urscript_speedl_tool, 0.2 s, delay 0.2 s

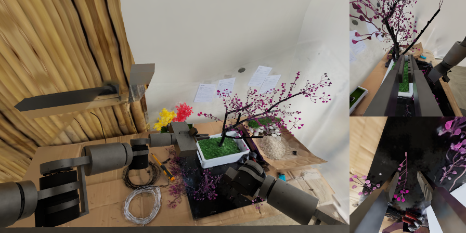R 287 856 290, 4 100 7, -75 -2 66, 30. L 130 590 426, 93 27 26, 27 -1 -96, 6. Base. Camera 911, -1 73 68, 100 1 0

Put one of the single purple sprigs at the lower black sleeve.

speedl(in_tool([-0.011, -0.014, 0.016, 0.04, 0.01, 0.01]), a=5) # right
rq_move(159) # right
speedl(in_tool([0.000, 0.000, 0.000, 0.00, 0.00, 0.00]), a=5) # left
rq_move(236) # left
set_base([0.000, 0.000, 0.00])
